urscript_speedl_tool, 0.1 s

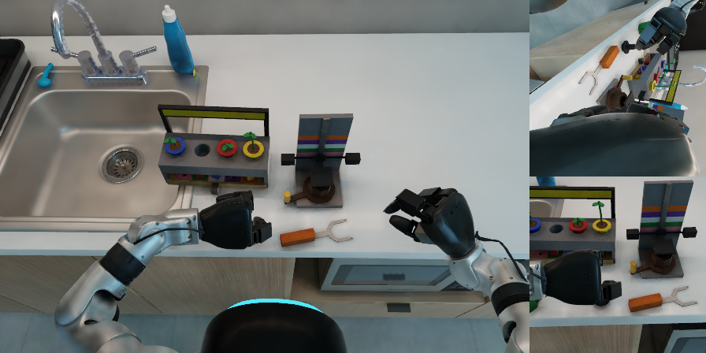R 204 599 280, -79 54 30, -47 -84 28, 23, tips -43 69 120, -38 99 115, -61 44 48. L -50 665 305, 16 88 46, 93 2 -36, 28, tips 39 70 122, 40 104 117, 60 45 47. Camera 722, -2 86 51, 100 2 0

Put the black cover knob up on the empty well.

speedl(in_tool([0.000, 0.000, 0.000, 0.00, 0.00, 0.00]), a=5) # right
rq_move(181) # right
set_thumb([0.000, 0.000, 0.000]) # right
set_index([0.000, 0.000, 0.000]) # right
set_middle([0.000, 0.000, 0.000]) # right
speedl(in_tool([-0.005, 0.015, 0.005, -0.05, 0.02, 0.03]), a=5) # left
rq_move(174) # left
set_thumb([0.000, 0.000, 0.000]) # left
set_index([0.000, 0.000, 0.000]) # left
set_middle([0.000, 0.000, 0.000]) # left
